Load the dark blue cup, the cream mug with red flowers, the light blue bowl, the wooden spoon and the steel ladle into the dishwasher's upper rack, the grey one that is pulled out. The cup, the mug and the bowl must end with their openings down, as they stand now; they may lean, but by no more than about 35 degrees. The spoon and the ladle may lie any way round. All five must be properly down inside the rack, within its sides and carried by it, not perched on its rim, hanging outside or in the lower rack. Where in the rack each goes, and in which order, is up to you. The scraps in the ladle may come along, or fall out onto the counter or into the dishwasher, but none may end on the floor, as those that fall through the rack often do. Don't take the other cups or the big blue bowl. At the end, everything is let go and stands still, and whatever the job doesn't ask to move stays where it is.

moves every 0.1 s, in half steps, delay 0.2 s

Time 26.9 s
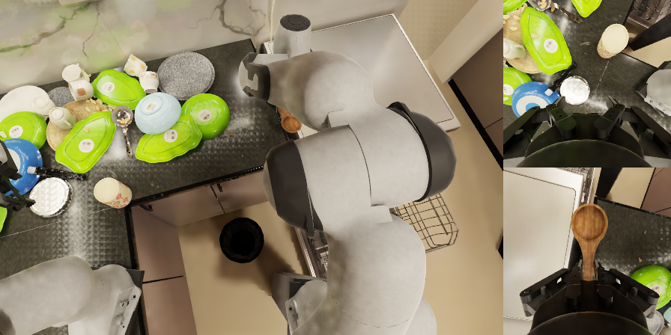C571 R522704375498600498412497453022e528579275 L343681297500600502560501420085e395557209

R609508411499504503490
R609508411500504504490
R607508414501504504490
R609508413501504502490
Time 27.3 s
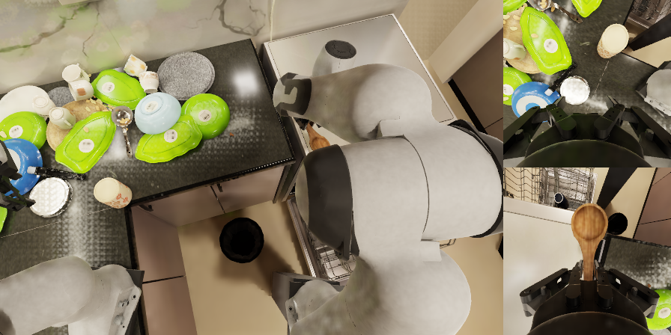C571 R548706355496600497410495457022e538570266 L343681297500600502560501420085e395557209

R607510412501504502490
R607508414499504503490
R607508414501504502490
R607508414499504503490
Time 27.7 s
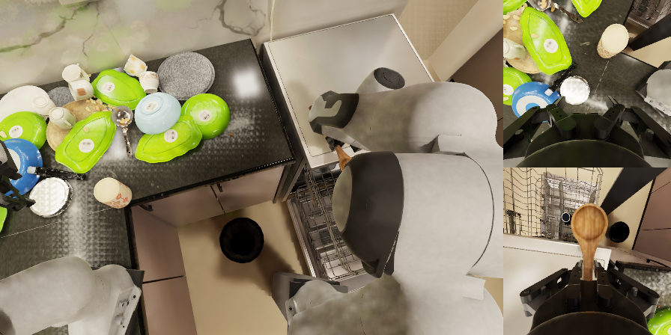C571 R571708337494600497409493460022e546565259 L343681297500600502560501420085e395557209

R606508414
R607510412500504504490
R600524410501506504490
R593538409501504502490
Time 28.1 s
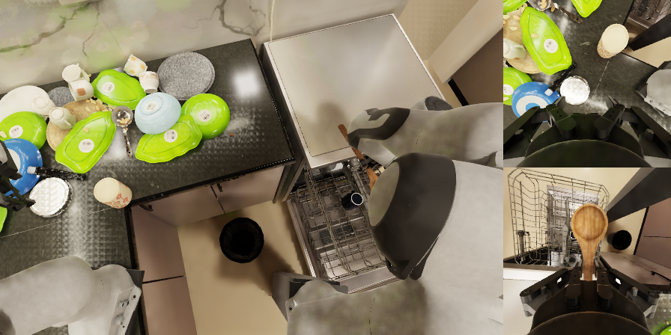C571 R591710321492600497408492462022e552564256 L343681297500600502560501420085e395557209

R566572411498504501490
R544594416499506503490
R505618431500506504490
R482624445501506502490
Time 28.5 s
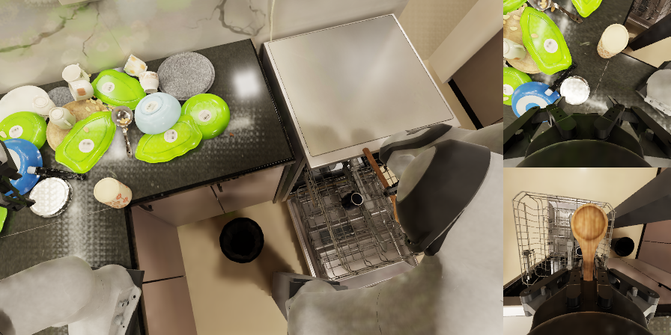C571 R609720301490599496406489466022e561567259 L343681297500600502560501420085e395557209

R456628461
R449626471500504500490
R450626473
R455626475501504502490
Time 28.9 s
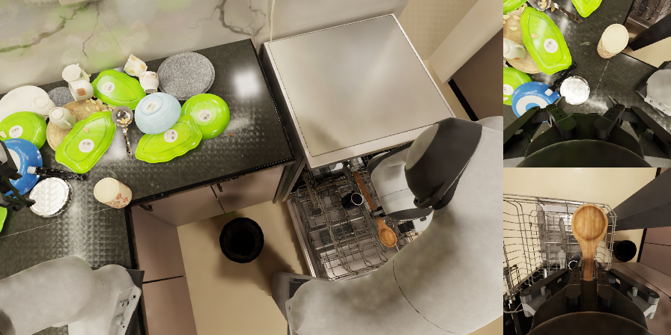C571 R603746289488599496405487470022e574582271 L343681297500600502560501420085e395557209

R465628477
R472628483501504502490
R484620493
R490610497
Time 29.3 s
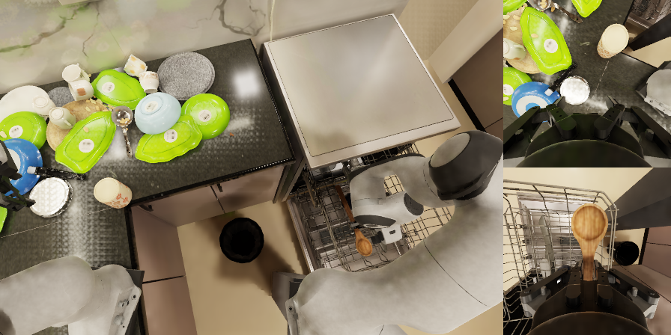C571 R594772283486599495405485473022e594606275 L343681297500600502560501420085e395557209

R499590503
R499576503
R503554503
R503540503
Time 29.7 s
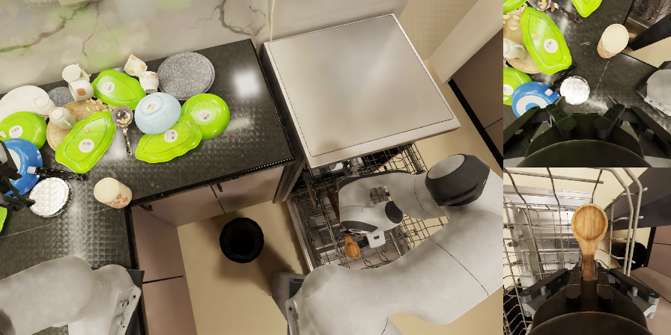C571 R592795282485599496405485473022e604630274 L343681297500600502560501420085e395557209

R503518501
R501506502
hold
hold
